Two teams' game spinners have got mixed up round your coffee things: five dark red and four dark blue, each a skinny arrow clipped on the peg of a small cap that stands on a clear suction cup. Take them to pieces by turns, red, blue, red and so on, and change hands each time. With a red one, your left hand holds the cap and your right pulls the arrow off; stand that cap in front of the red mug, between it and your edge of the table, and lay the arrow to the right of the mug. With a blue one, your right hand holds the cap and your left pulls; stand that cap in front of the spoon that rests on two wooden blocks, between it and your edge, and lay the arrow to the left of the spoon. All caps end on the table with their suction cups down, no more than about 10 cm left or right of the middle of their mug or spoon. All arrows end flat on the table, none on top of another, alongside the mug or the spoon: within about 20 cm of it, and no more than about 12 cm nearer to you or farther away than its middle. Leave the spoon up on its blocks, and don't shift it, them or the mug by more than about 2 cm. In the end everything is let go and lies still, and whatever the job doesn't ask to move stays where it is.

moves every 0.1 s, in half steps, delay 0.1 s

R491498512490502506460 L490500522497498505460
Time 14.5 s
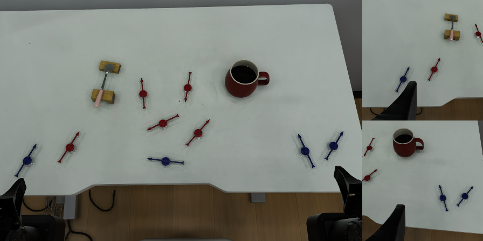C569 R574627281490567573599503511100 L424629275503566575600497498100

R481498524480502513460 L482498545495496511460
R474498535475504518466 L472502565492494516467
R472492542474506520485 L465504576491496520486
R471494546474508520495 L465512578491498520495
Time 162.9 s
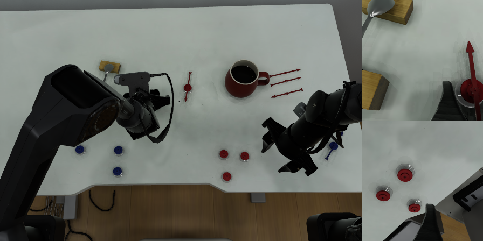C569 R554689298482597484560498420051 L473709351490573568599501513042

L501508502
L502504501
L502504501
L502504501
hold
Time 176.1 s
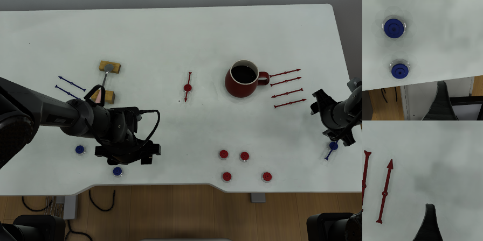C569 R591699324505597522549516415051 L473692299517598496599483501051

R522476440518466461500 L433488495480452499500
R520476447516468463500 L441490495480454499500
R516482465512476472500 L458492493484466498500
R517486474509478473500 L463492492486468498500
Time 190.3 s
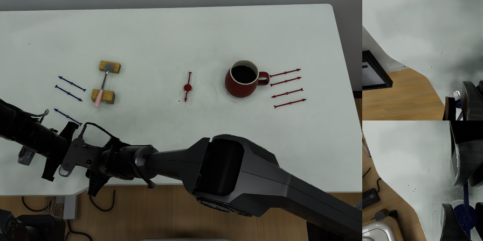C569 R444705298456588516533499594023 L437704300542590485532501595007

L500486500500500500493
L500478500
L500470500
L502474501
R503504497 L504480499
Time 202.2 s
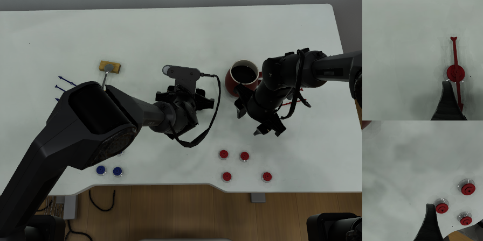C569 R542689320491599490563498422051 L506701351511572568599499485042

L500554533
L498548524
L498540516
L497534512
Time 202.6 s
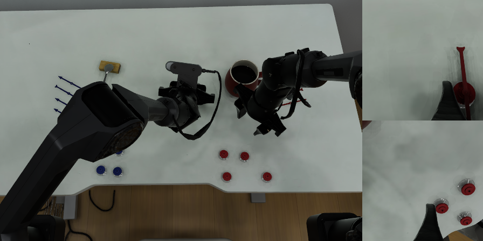C569 R542689320491599490563498422051 L506707356511572569599501484042

L497526505
L494522498
L495520497
L495520497
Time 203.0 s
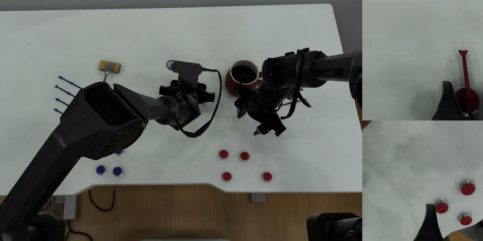C569 R542689320491599490563498422051 L507708357511572569599501484042

L495520497
L493518494
L495516497496502499469
L497510497498502499469
L497506497498500499483
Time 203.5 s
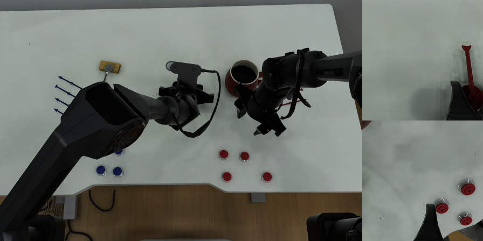C569 R542689320491599490563498422051 L506710357511573567599500484025

L499502498500500500491
L499478496500504500491
L502454494500504500491
R506498502500504500500 L512432487500516500490
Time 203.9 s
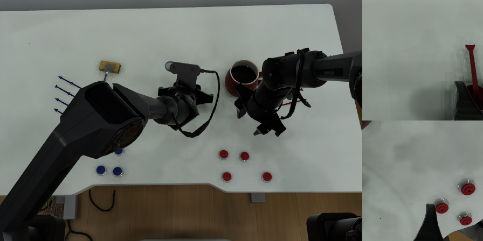C569 R542689320491599490563498422051 L505709356511574566599500483021

R514498504499508502500 L523416483502528501490
R519498505499512502500 L534416472502536501490
R522496504499514504500 L542420466502540501490
R522496502497514503500 L548428459502542501490
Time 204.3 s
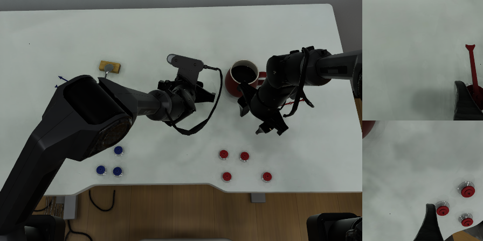C569 R544689322490599490558498419051 L509697353522574563595500468021

R523494500497514503500 L554432452502542501490
R523494500497514503500 L562448446504542501490
R525494500499514504500 L565464441504542501490
R523494498499514504500 L568478437502542501490
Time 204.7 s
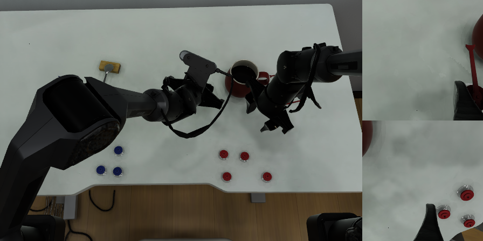C569 R548689323487599490552498415051 L517690346533574558587500450021

R523494498497512503500 L569484435502540499490
R521496499499512504500 L569486435502540499490
R521496499499514504500 L571486436502540499490
R517498498499514504500 L568494439502540499490
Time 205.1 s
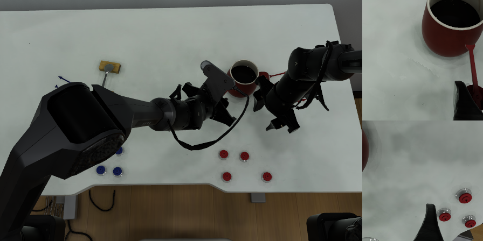C569 R551688323484598490545498411051 L527689336545574549573501432021

R515500500499514504500 L567502441501538498490
R511506499499514504500 L563518450501536496490
R509510498499514504500 L555534455501536498490
R507514498499510502500 L548542461501534498490
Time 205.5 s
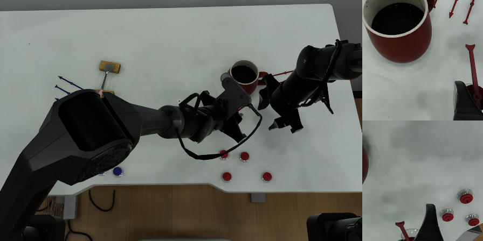C569 R553688324481598490538498407051 L536692327555574538557500418021

R505516495 L542538466502530499490
R503516495 L538528473503524497490
R503514495 L536512481504518493490
R503512495 L533506486502514492490
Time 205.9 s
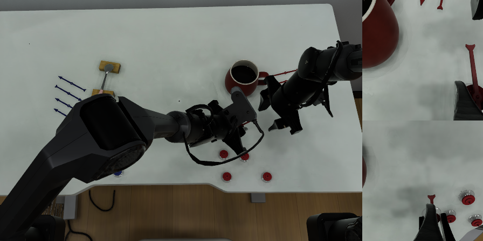C569 R554690324480597490535497406051 L540700322558576529544501410021

R503512495 L530504489502512492490
R503510495 L527504491502510492490
R503510495 L525504492502510492490
R503510497 L523502492502510494490
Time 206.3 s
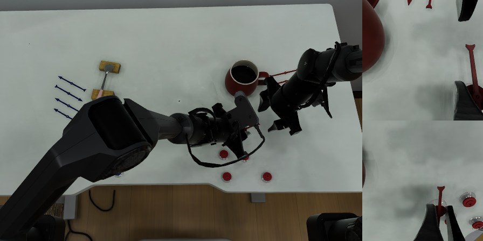C569 R554691324480597490535497406051 L542703320560576525539500408021

R501510496 L523502492502510494490
R502508494 L523502492502508494490
R503506497 L520496495502506492490
R503504497 L518492496502504492490
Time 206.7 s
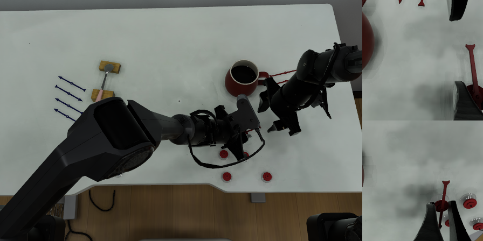C569 R554692324480597490535497406051 L543706319561576523535500406021

R503504495 L518488496502504492490
R503504495 L517488498502502494490
R501504496 L515488498502502494490
L515488498502502494490
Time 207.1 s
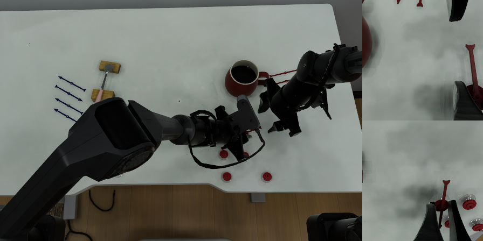C569 R554693323480597490535497406051 L544706319562575523535500406021

L513490497
L511492497
L506496500
hold
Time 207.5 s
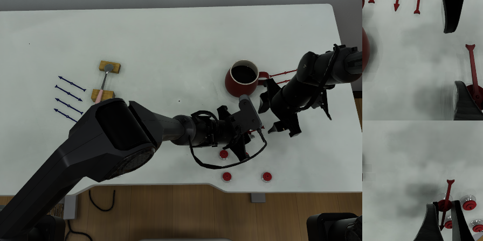C569 R554693323480598490534497406051 L545705319564574523534500406021

hold
hold
hold
R500526500500500500478
R500548500500500500478
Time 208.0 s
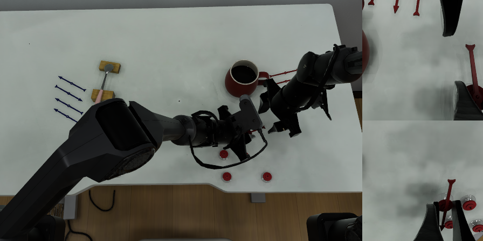C569 R554694323480598490534497406041 L545704319564574523534500406021

R500544500502500501489
R498540501
R497534503
R497528503
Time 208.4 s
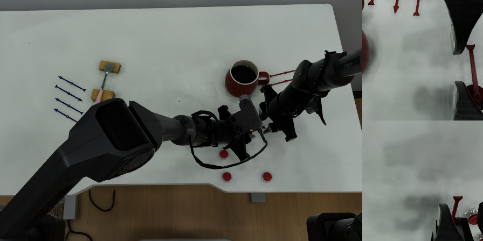C569 R554701323480598490534498406030 L545704319564574523534500406021

R497522503
R497520505
R496512507
R496504509
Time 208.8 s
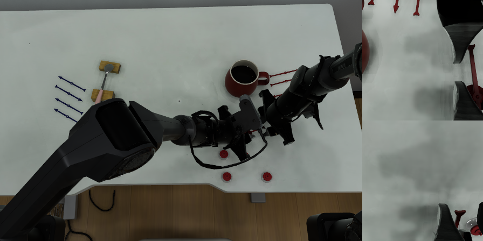C569 R554705321480597489534497406030 L545705319564574523534500406021

R497500512
R497498510
R497498510
R497498512
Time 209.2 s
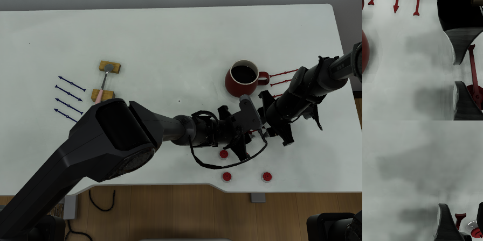C569 R554706321480597490534497406030 L545705319564574523534500406021

R497498510502500501470
R497498505500500500470
R498500501500500500485
R499500502500500500493
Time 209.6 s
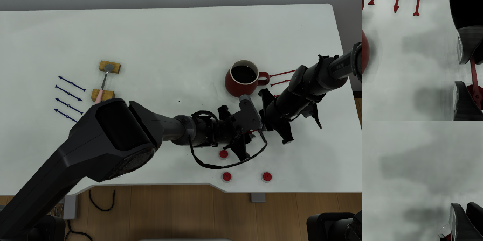C569 R554705323480598491534498406008 L545705319564574523534500406021

R500492500500500500493
R500486500500500500493
R500478500
R500470500
R499474498
